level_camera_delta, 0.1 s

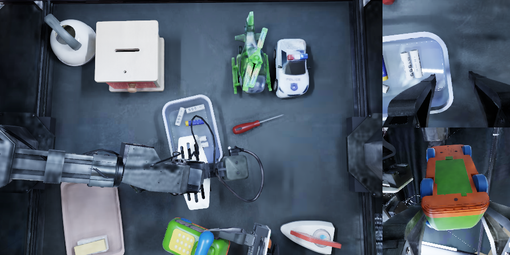R 7 569 -178, -97 5 25, -26 -2 -97, 60. L -7 690 -29, 16 99 2, 14 -1 -99, 46. Camera 749, -4 99 11, 100 4 0

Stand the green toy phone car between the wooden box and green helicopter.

R500500500500500500459 L502426504500503496518
